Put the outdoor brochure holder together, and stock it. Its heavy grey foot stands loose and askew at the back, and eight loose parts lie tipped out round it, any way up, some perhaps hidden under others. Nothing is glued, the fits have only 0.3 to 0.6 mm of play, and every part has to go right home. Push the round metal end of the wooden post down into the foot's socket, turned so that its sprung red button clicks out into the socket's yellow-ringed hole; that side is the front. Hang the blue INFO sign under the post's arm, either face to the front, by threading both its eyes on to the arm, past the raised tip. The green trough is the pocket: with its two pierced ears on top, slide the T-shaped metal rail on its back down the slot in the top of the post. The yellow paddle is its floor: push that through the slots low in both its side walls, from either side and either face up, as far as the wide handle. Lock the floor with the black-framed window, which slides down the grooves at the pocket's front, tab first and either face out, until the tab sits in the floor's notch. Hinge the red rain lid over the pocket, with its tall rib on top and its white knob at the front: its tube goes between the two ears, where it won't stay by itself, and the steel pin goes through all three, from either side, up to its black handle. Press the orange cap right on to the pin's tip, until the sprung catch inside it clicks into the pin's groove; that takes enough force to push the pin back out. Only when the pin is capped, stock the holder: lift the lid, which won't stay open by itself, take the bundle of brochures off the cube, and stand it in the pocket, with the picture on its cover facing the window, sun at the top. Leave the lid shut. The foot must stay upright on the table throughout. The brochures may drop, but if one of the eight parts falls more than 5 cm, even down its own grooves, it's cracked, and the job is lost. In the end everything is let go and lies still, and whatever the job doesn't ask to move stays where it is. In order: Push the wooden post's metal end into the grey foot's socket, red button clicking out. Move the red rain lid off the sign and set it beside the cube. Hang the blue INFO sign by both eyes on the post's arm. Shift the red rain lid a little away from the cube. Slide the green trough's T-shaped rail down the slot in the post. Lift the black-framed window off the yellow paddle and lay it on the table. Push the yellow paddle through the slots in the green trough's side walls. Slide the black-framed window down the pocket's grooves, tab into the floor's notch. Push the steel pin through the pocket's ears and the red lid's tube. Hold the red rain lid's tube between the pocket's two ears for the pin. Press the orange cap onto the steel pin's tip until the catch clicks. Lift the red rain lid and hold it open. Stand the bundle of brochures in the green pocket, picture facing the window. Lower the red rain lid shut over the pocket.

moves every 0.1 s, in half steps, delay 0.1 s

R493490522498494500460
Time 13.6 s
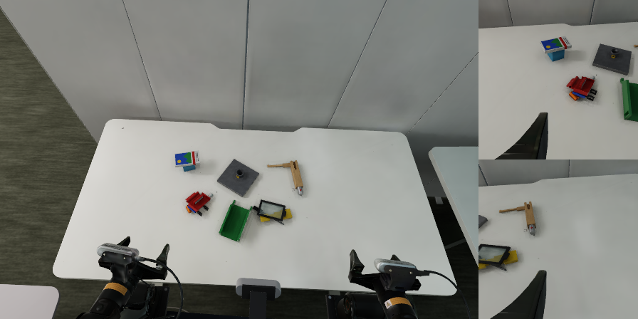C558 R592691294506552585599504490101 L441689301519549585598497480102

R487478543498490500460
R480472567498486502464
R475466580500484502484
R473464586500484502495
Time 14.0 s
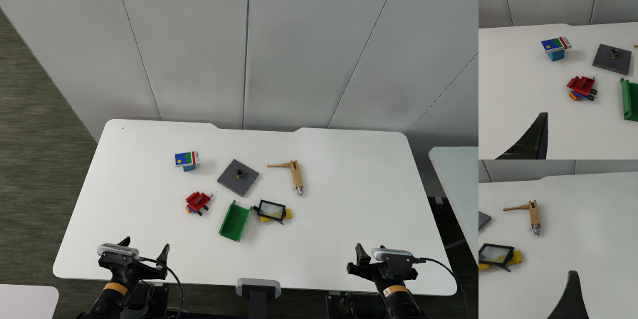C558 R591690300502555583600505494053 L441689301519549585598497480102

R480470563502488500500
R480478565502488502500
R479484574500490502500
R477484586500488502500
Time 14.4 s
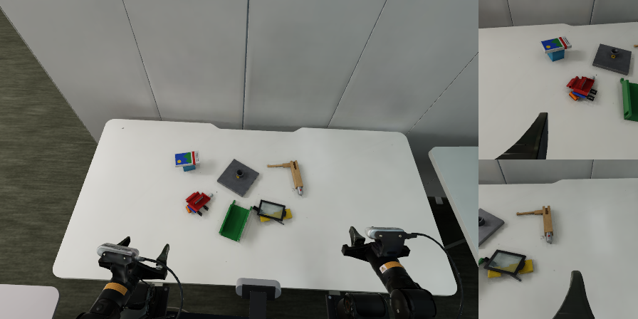C558 R587687311495557582600507501051 L441689301519549585598497480102

R480484565502490502500
R480490565502492502500
R477498574500492502500
R473502586500492502500
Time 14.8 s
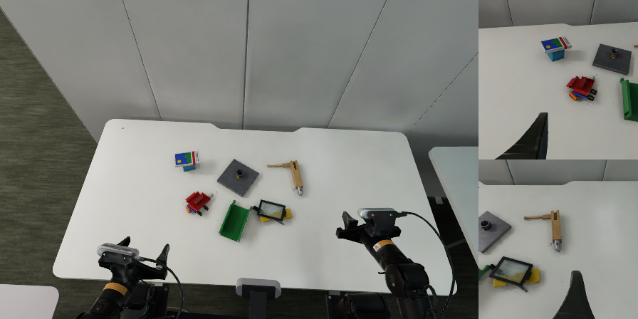C558 R584687322490559580599508506051 L441689301519549585598497480102

R482498565502494502500
R482504565502496502500
R478512570502494502500
R475520582500496502500
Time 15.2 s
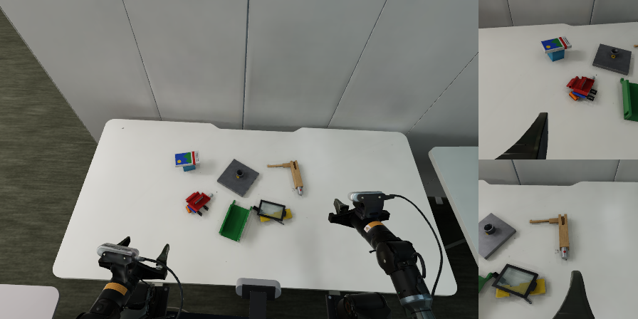C558 R581690333487561578599509509051 L441689301519549585598497480102

R480510563
R480516561502496502500
R480526565
R477532574502496500500
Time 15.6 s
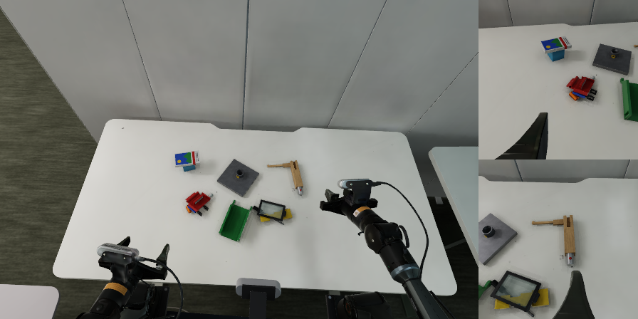C558 R578696343485563576599511511051 L441689301519549585598497480102

R482522557
R481526555502498500500
R480536557502498498500
R478546566500498498500
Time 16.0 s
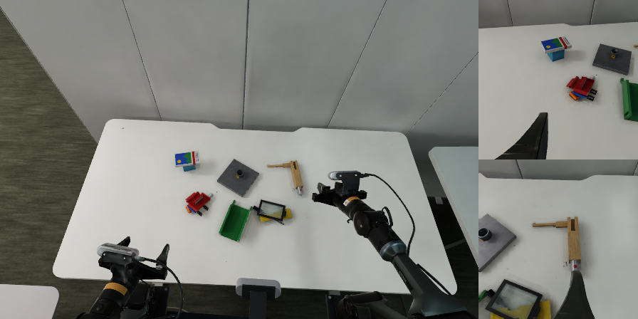C558 R575703352484565574599511511051 L441689301519549585598497480102

R483532551
R485536547502498498500
R483546547502498498500
R479558553500498496500
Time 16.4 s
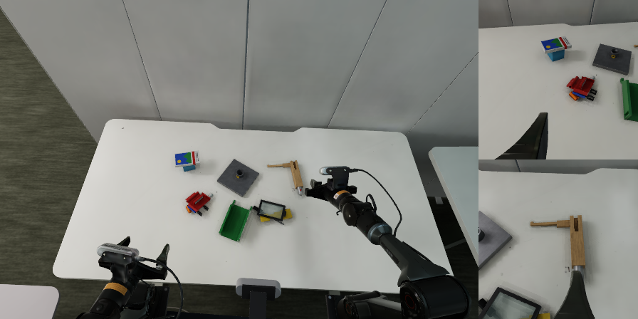C558 R572712360485567572599510512051 L441689301519549585598497480102

R485540543
R484542539
R484552539504500496500
R483566541502500494500
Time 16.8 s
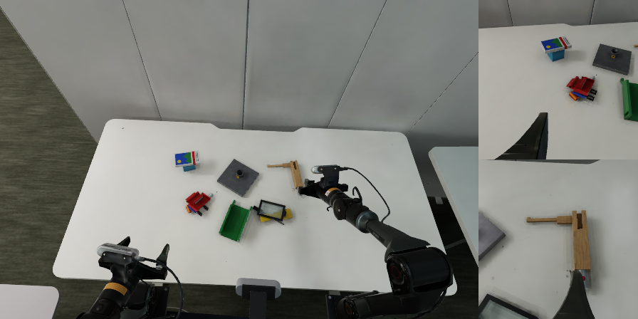C558 R570722365485569571599509512051 L441689301519549585598497480102

R488546533
R490548531502500494500
R490552529502500494500
R490556527502500494500
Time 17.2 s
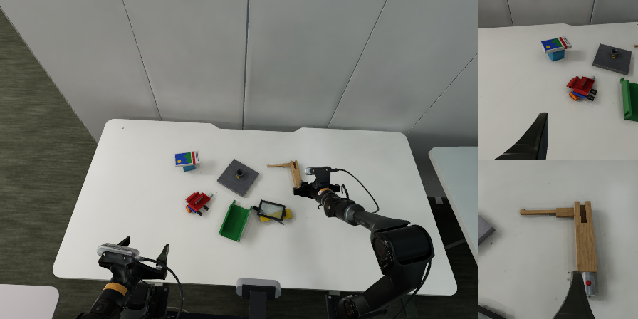C558 R569733369488571569599506512051 L441689301519549585598497480102

R491548523
R493528518504500496500
R493522516
R493518514504500496500
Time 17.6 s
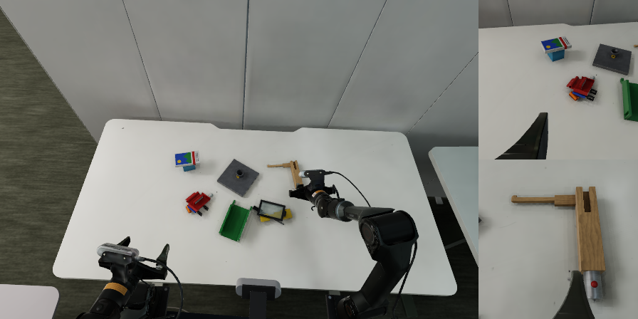C558 R568741371490572568599504511051 L441689301519549585598497480102

R495518512
R495516512
R495514512504498498500
R495512512
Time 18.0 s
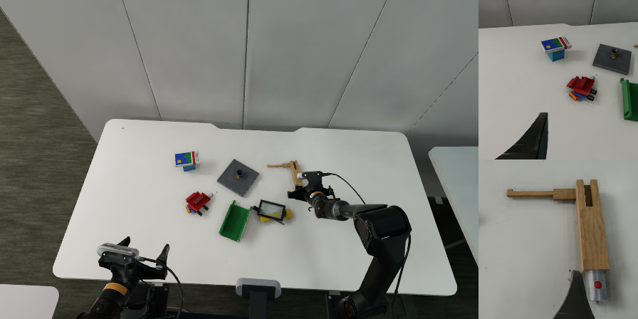C558 R568745372492573568599502510051 L441689301519549585598497480102

R495508510504498498500
R493506510
R493506510
R495502510
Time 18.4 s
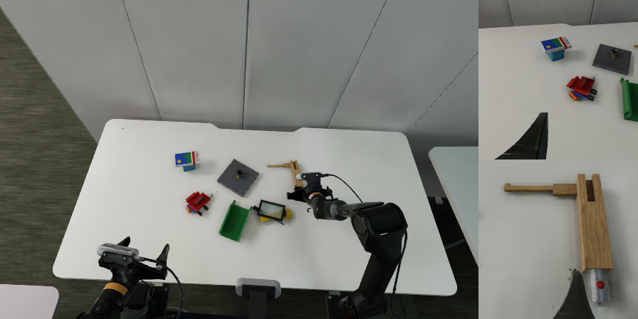C558 R568748372492573568599501511051 L441689301519549585598497480102

R497498508
R495496508
R495496508
R495496508
R495496508
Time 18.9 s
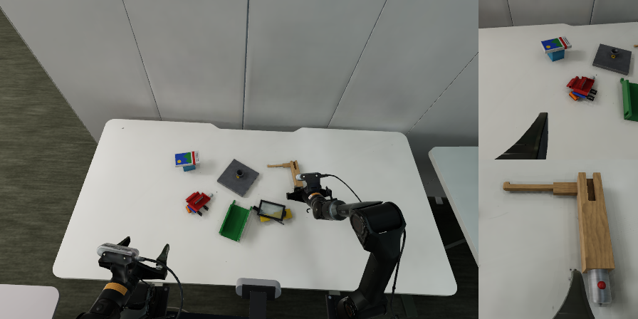C558 R568748372492572568599501511051 L441689301519549585598497480102

R496496506
R498496504
hold
hold
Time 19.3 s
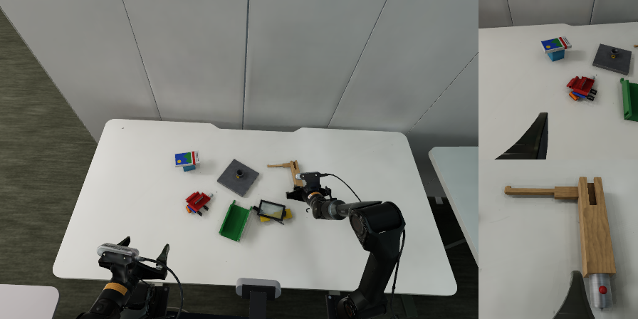C558 R567748373492572569599501511051 L441689301519549585598497480102

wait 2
R498518524
R495536548
R499534544
R500532538
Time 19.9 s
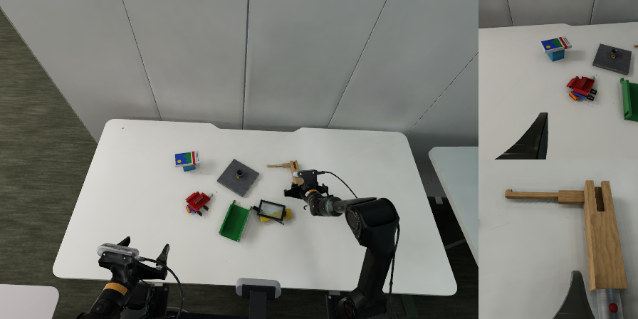C558 R565751377491571569599501512051 L441689301519549585598497480102

R502532538
R504530536
R506526528
R507516514
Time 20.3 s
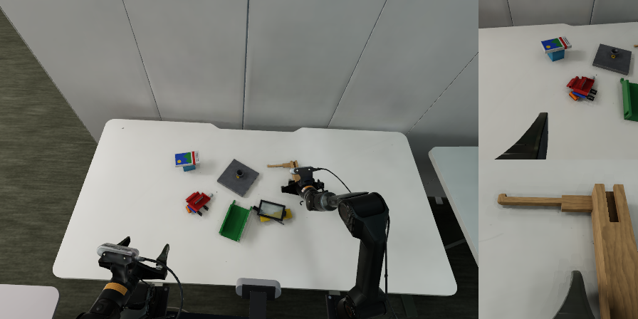C558 R565757384491571570599501512051 L441689301519549585598497480102

R506508506
R508504501
R508502499
R508502499500502500460
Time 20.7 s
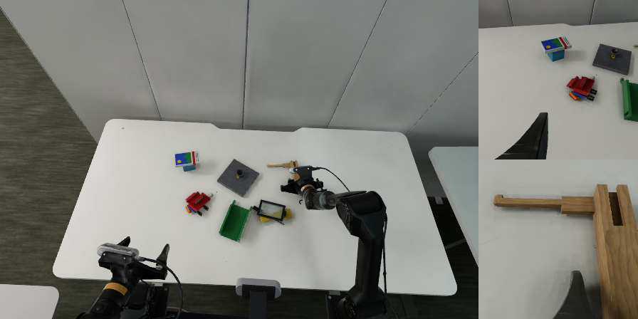C558 R564758385491571570599501512051 L441689301519549585598497480102

R508502499500502500460
R506502500500502500465
R504502498498502498474
R504502498498500498474
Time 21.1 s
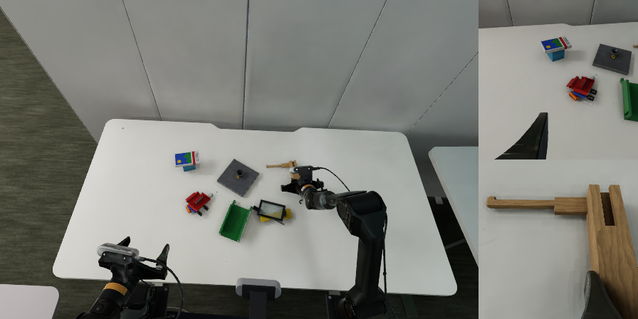C558 R565758385491571570599501512028 L441689301519549585598497480102

R504502498500500500473
R500472496
R500440494498500500490
R500446494
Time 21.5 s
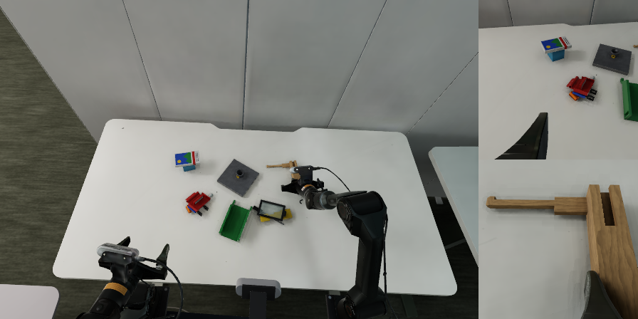C558 R565758385491571570599501512028 L441689301519549585598497480101

R498460498
R496480498
R496488498
R496488500
